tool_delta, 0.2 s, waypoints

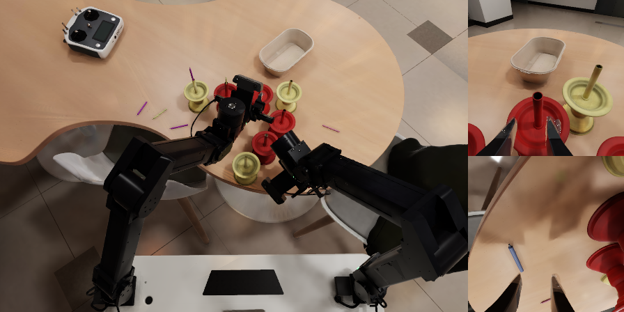R 160 849 343, 8 92 37, -59 -26 77, 26. L 49 796 550, 43 31 85, 89 -1 -45, 27. Camera 902, -1 91 41, 100 1 0

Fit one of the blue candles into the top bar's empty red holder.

R500488505507490489502 L501501500500501500501
